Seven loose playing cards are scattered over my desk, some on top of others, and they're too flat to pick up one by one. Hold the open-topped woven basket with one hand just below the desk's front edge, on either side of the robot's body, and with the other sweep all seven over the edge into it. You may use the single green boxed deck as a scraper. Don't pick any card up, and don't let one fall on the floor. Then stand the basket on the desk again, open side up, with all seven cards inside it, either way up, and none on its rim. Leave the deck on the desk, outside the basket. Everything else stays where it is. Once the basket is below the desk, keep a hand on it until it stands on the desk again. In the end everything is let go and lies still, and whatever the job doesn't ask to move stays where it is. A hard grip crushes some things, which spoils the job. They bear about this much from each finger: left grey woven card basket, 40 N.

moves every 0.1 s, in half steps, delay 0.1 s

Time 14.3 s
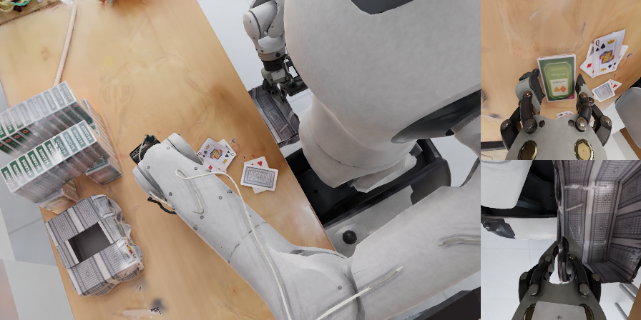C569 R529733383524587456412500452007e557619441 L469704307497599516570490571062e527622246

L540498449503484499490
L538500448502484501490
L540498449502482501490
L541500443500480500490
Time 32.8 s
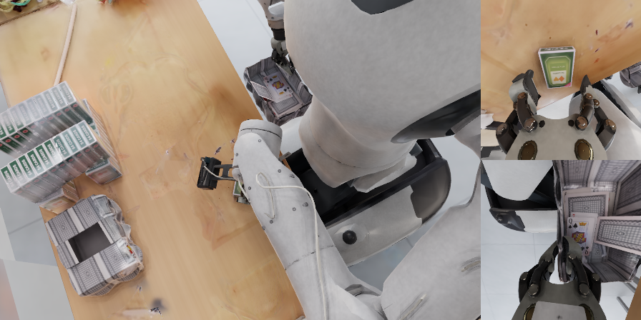C569 R536721400523586454413497451007e541595454 L507703310501600507517493598081e539624235

R491416504482510522494 L494438456
R481428501484512521494e641488389 L494460438
R485438499485508519494e592494410 L497472433
R473442491484506519494 L496476435
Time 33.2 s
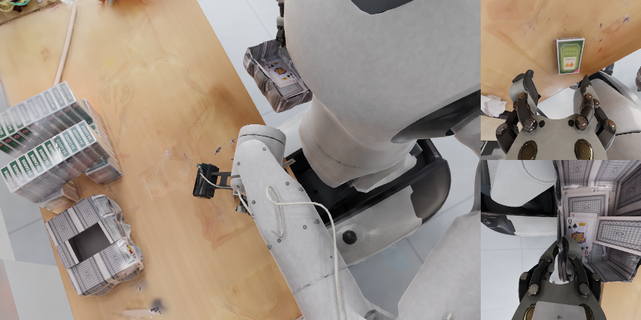C569 R535704399512580441415478453007e572588437 L506692301501600507517493598081e542617227

R462442482484504519494 L497478433
R464450483485502517494 L498482438
R456466477485502515494 L498486452e521466473
R446478470485500515494e513544480 L500488462e514466478
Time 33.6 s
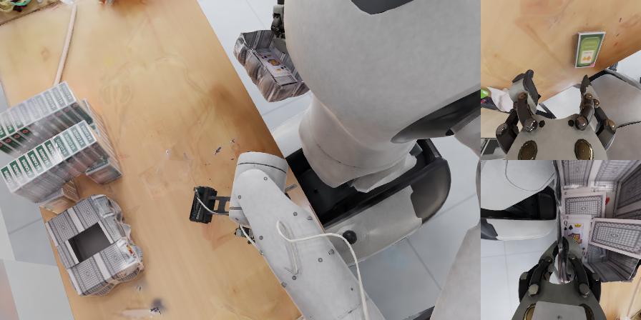C569 R528693396501573432417462459007e579588429 L506688289501600507517493598081e549611219

R436480462485498517494e513558480 L498490461
R450486474491502513494 L500494473
R453490473489502512494 L501498489
R445492467486500513494
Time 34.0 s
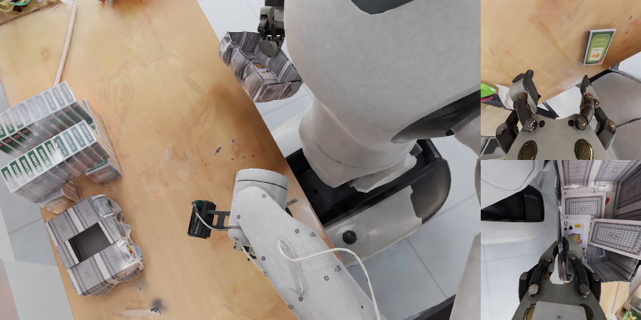C569 R516689389493565425422449463007e580597427 L506687282500600507516493598081e552606216

R436492462485500515494 Le492486498
R461494475491500509494 Le489484499
R470502484510500489494
R469510486525500474494
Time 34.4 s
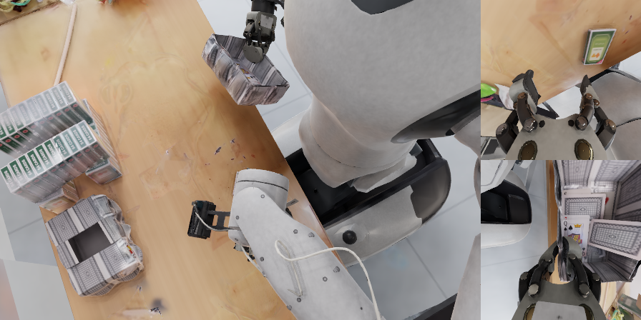C569 R508689384490562422424445466007e577603428 L506687282500600507516493598081e551605216

R460504477525496477494
R459506479525496477494
R457508478525496477494
R456508477527496478494
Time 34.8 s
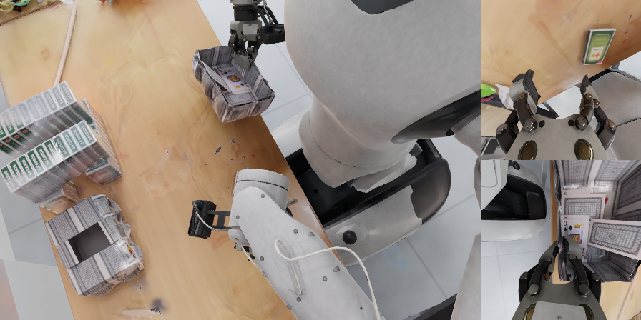C569 R502692381505577436415470458007e569608436 L506687282500600507516493598081e551605216

R456508477528496476494e295440639 Le491486500
R474518484535492464494e250432629 Le491486500
R484530487535492464494e257450590
R490540493534490466494e282468555
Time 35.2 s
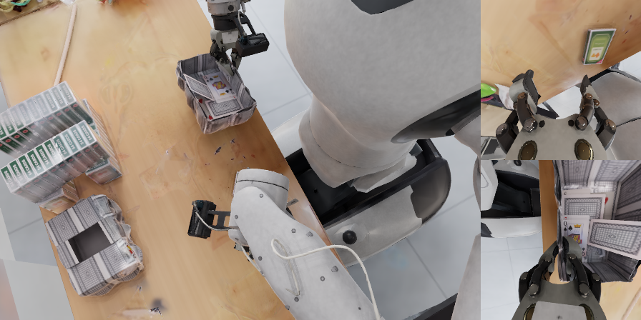C569 R492693377513583445411485457007e542606451 L506687282500600507517493598081e550603216

R496534498526490475494e331474529
R497530501514492490494e388476511
R499524502505494498494
R507520504
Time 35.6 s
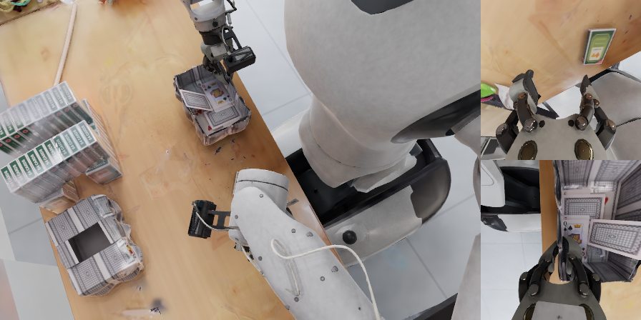C569 R491699376523586456412500453007e519602457 L506687282500600507516493598081e550603216

R502514501
R499514502e470486500
R500514500e469484499
R504514505
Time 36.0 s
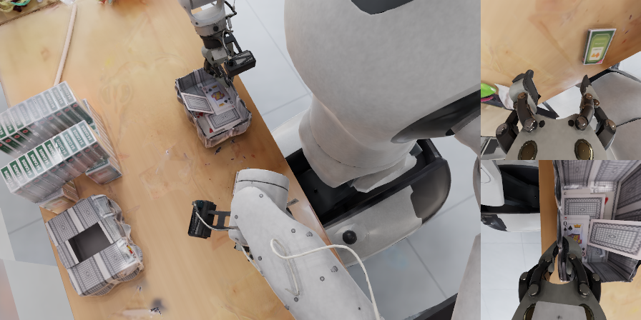C569 R491701376523587456412499453007e514601456 L506687282500600507516493598081e550603216

R504512502
R502506501
Le496492500
Le496492500
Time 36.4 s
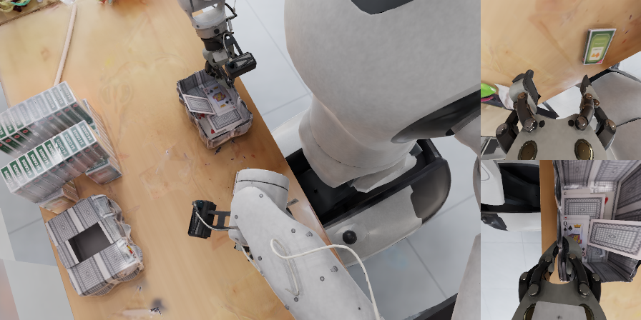C569 R491703376524587456412500453007e512600456 L506687283500600507516493598081e550603216

hold
hold
hold
R493486496498500504494
R485474494496500507494
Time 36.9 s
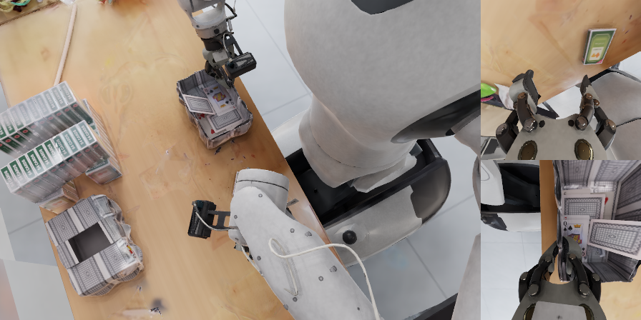C569 R491702376524587456412500452007e513600456 L506687282500600507516493598081e549602216

R479478489490500520494
R477488488485502528494
R483494489484502530494
R482496491484502530494
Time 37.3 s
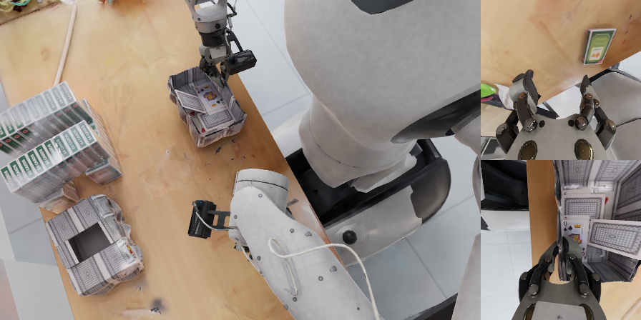C569 R485699374506585448415478453007e522600457 L506687282500600507516493598081e549602216

R485496490485502528494e571514494
R487498491485502528494e575522490
R477494484482504531494
R479496489483502532494
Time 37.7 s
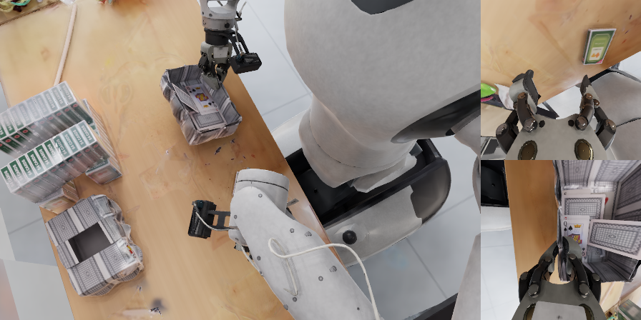C569 R481698371490579440422456456007e532601456 L506687282500600507516493598081e549602216

R481500493484502530494e545516487
R483502493485502528494e547524484
R487500495491504518494
R490500497493502514494
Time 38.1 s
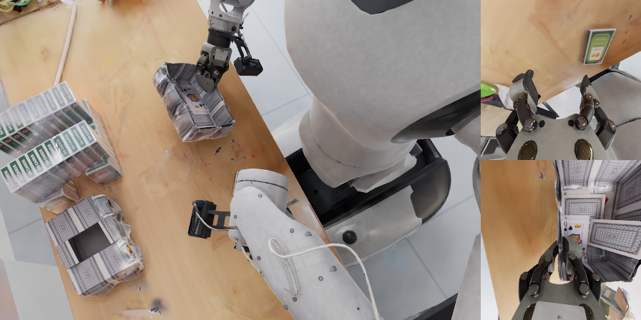C569 R477697369473568432434435462007e539604454 L506687282500600507516493598081e549602216

R485498494490500520494
R487500495490502520494e525522486
R489500494491502518494e526524484
R487498495489502517494
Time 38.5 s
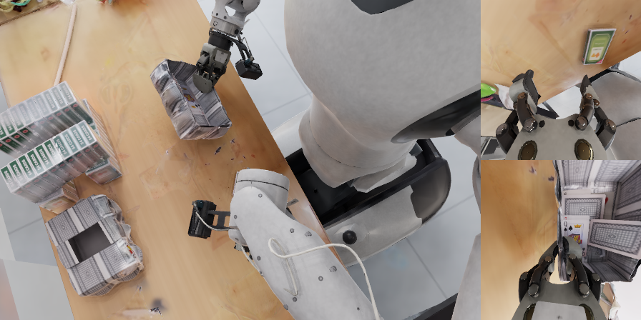C569 R474697368465559427443425466007e542607452 L506687282500600507516493598081e549602216

R487500495491502518494
R488502496493502514494
R495502497497502505494
hold
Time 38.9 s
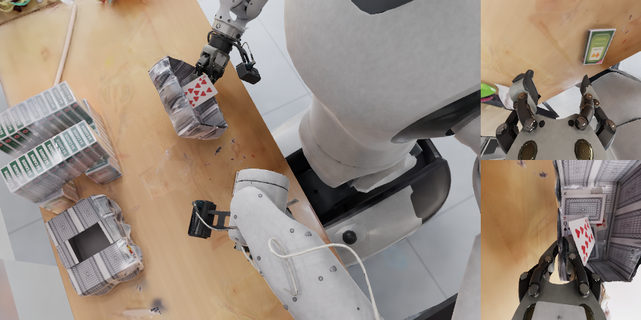C569 R472697367458551424452417471007e544611450 L506687282500600507516493598081e549602216

hold
hold
hold
R500496500506500485494
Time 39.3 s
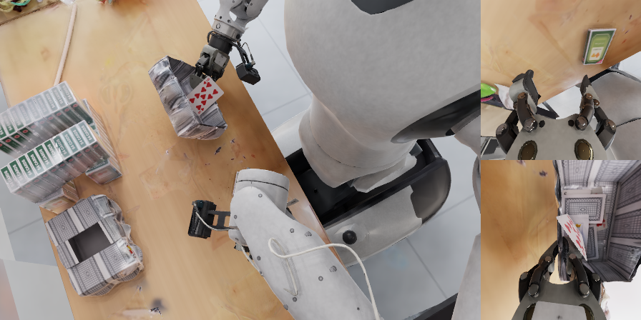C569 R471697367458551425452417471007e544610451 L506687282500600507516493598081e549602216

R502494501513500471494
R498484499516498470494
R501484498516498470494
R498486499516498470494
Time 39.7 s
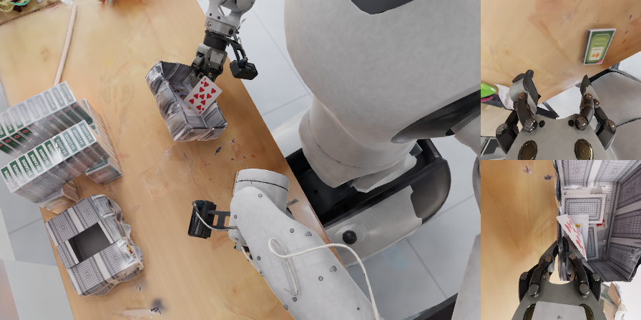C569 R472696367470565430435433465007e541608452 L506687282500600507516493598081e549602216

R496486498516498470494
R493484496515498472494
R493484496515498472494
R492484498515498472494
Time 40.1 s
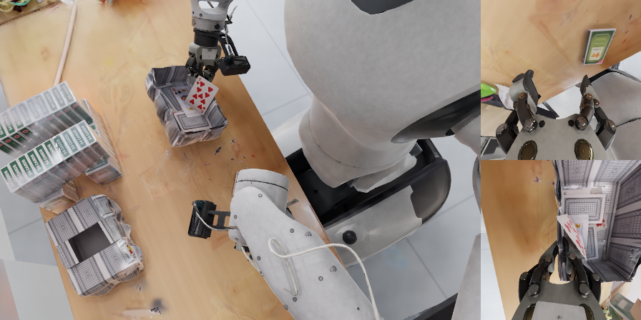C569 R474695368489578439421456458007e533609454 L506687282500600507516493598081e549602216

R490484497515498472494
R490486497515498472494e417500504
R490488497515498472494e398482505
R495492504518496469494
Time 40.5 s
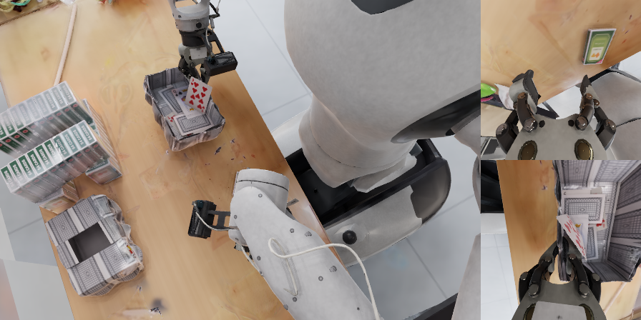C569 R474692367508585447413480455007e521611454 L506687282500600507516493598081e549602216

R494490503518498469494
R491484504524498476494e376432487
R493478505531496480494e377420476
R499476506533494481494
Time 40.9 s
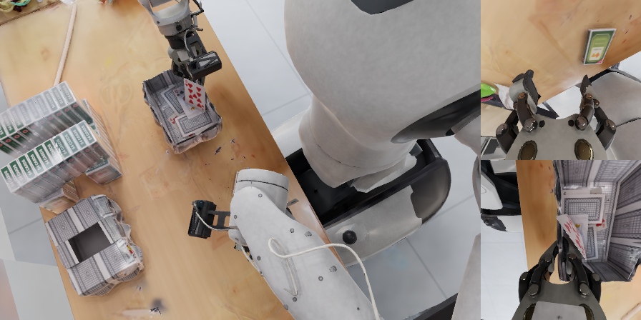C569 R474688367527587459411506455007e499602452 L506687282500600507516493598081e549602216

R496476507533494484494
R493474505533496484494
R494474503532496483494
R492486503520496492494
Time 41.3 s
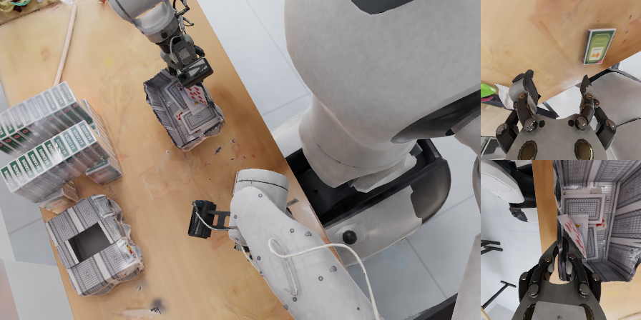C569 R475682368543589483415533458007e479590444 L506687282500600507516493598081e549602216

R490498502507498499494
hold
hold
hold
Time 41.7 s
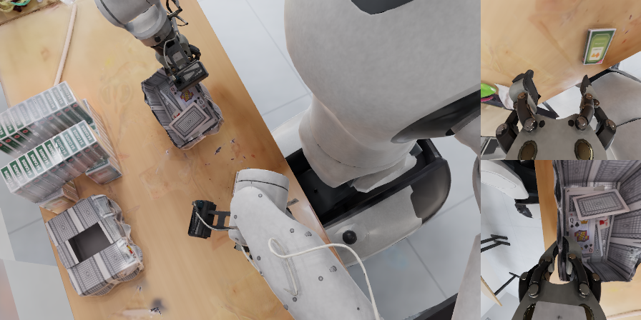C569 R474682368543589486416534459007e474587440 L506687282500600507516493598081e549602216

hold
hold
hold
hold
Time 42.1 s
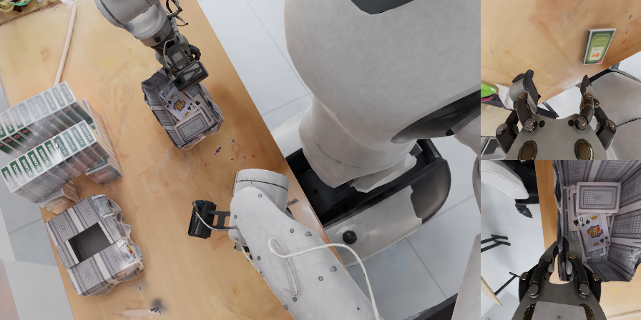C569 R474682368543589486416534459007e475587440 L506687282500600507516493598081e549602216

R500520500488500510494
R499540497476500517494
R508550497469502516494
R505550498468502517494
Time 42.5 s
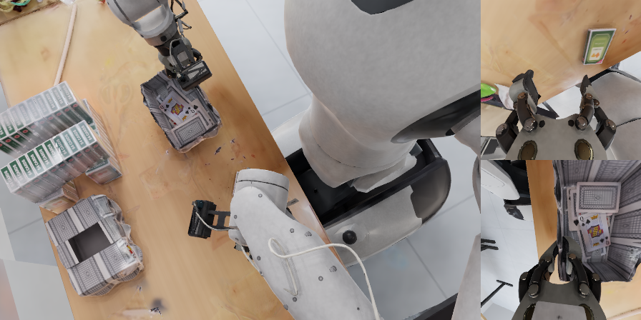C569 R472688368535590476414522454007e480591444 L506687282500600507516493598081e549602216

R509530500480502508494
R509526500484502505494
R499530497480502512494
R503532504484504510494
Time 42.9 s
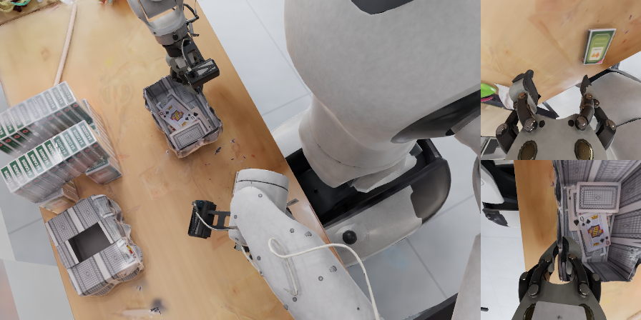C569 R473696367526588459413504452007e489596449 L506687282500600507516493598081e549602216

R504518502491502504494
R501514503
R498516499
R499518502
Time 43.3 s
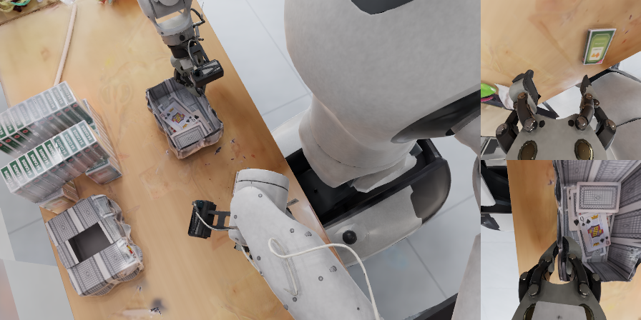C569 R473699367524586455412500453007e490597450 L506687282500600507516493598081e549602216

R499512502
R500512500
R498512499
R502514501
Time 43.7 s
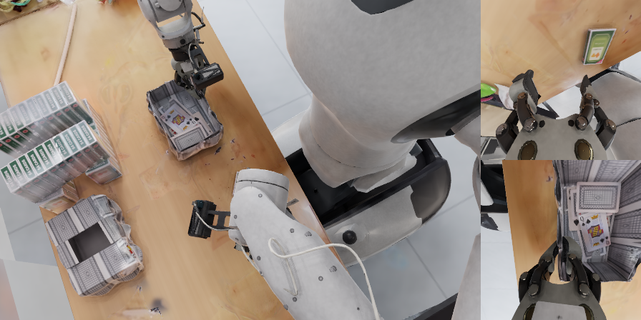C569 R473702367524586456412500452007e487595448 L506687282500600507516493598081e549602216

R499508502
R500504500
hold
hold
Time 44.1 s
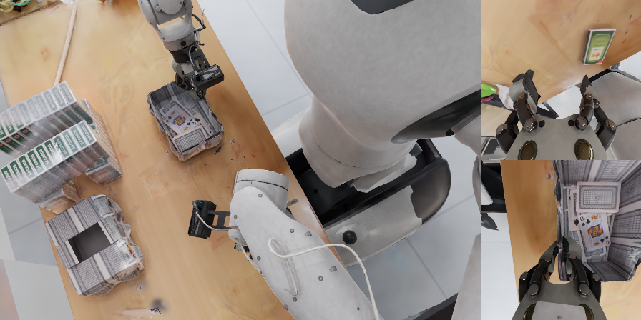C569 R473703368524586456412500452007e485594447 L506687282500600507516493598081e549602216

hold
hold
R500500500500502500519
R500502500500500500519
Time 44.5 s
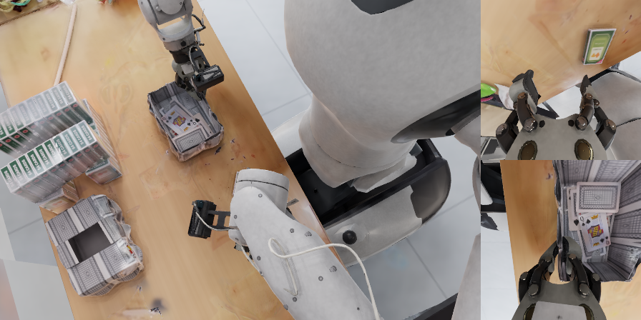C569 R473703367524586456412500453010e484594447 L506687282500600507516493598081e549602216

R499500502500500500529
R499500502500500500518
R500484500500500500510
R498468499
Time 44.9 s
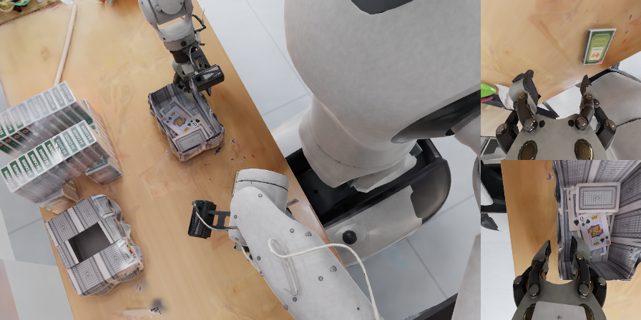C569 R474702368525587457412502452039e487596449 L506687282500600507516493598081e549602216

R495444493
R494430495
R471432496495514502500
R448440500493526501500
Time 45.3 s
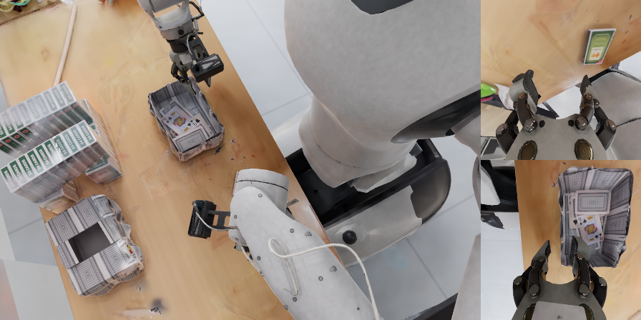C569 R473692368525586456412502453039e497599453 L506687282500600507516493598081e549602216

R441456505495528502500e525494508
R446466508495526502500e511486506
R472486510498514499500
R492498507
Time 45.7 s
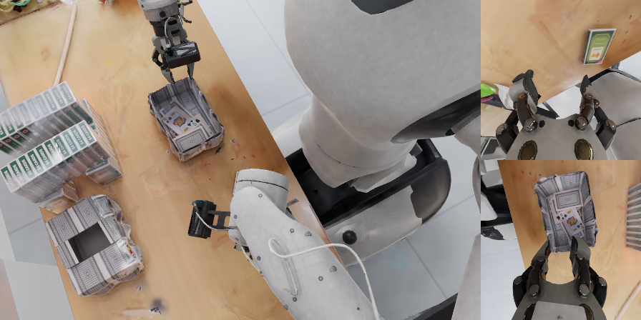C569 R463683369517584449405500469039e502600454 L506687282500600507516493598081e549602216

hold
hold
hold
hold
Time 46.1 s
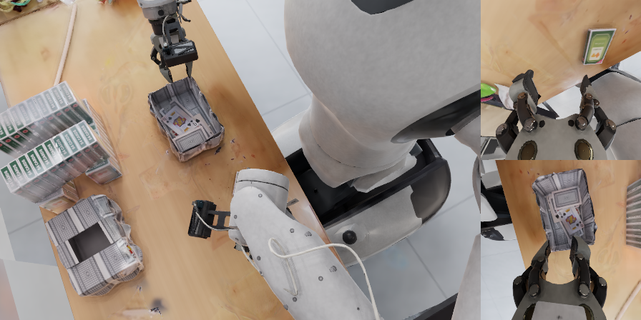C569 R463683369516584449405500470039e502599454 L506687282500600507516493598081e549602216

hold
hold
hold
hold
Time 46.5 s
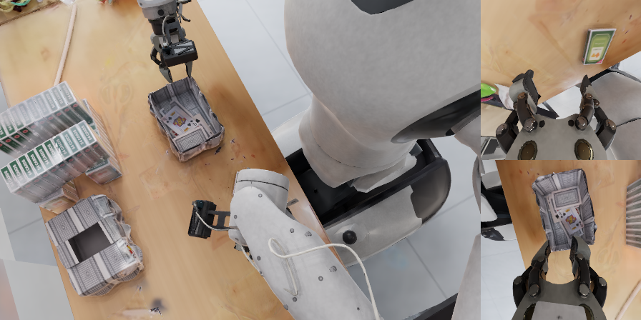C569 R463683369516584449404500470039e503599455 L506687282500600507516493598081e549602216

hold
hold
hold
hold
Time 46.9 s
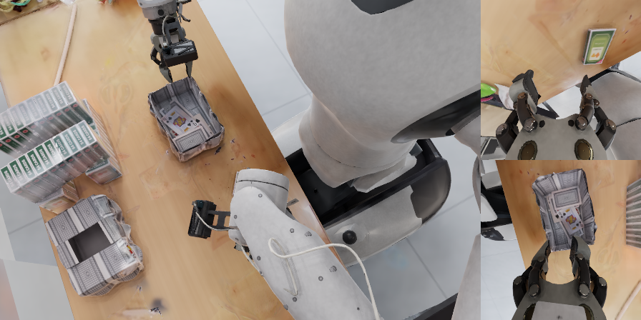C569 R463683369516584449404500470039e503599455 L506687282500600507516493598081e549602216

done
